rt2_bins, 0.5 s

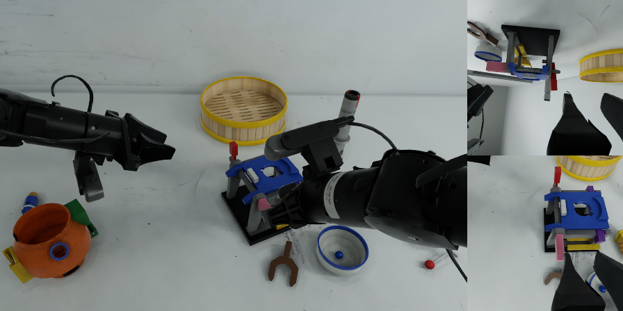R 328 -70 146, 61 26 -75, 41 -91 2, 32. L 434 132 153, 37 -77 -52, 88 46 -7, 38. Camera 14 19 515, 74 -1 -67, 0 -100 1

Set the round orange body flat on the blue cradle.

0 131 108 133 128 129 120 171 111 168 138 138 120 135 117
